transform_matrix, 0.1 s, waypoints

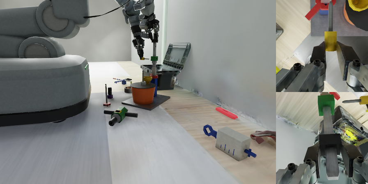R 428 76 350, 36 34 -87, -69 72 0, 28. L 364 140 251, 15 -19 -97, -73 -69 2, 15. Camera 107 -903 331, 21 94 -27, 98 -22 0
right matrix: -0.629 -0.691 0.357 0.428 -0.600 0.723 0.342 0.076 -0.494 0.001 -0.869 0.350; gripper: 0.028
left matrix: 0.672 -0.725 0.152 0.364 -0.700 -0.688 -0.193 0.140 0.244 0.023 -0.969 0.251; gripper: 0.015

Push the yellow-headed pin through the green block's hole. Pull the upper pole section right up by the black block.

right matrix: -0.623 -0.694 0.361 0.428 -0.601 0.720 0.348 0.077 -0.502 0.000 -0.865 0.354; gripper: 0.000
left matrix: 0.691 -0.717 0.095 0.368 -0.679 -0.689 -0.254 0.140 0.248 0.111 -0.963 0.252; gripper: 0.000
